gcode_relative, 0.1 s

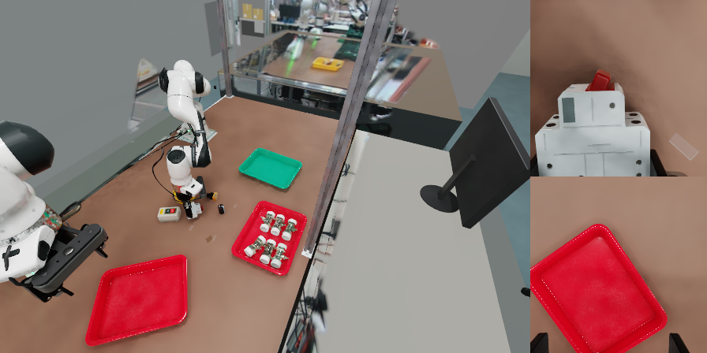R 548 -531 426, 3 1 -100, 7 -100 -1, 89. L 384 -85 39, -5 -4 -100, 72 -70 -1, 78. Camera 1007 -563 968, -29 65 -70, 91 42 2

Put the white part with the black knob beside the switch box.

T2 G91 G1 X-0.3 Y0.4 Z-3.0 A0.1 B0.1 C0.1 S37.3
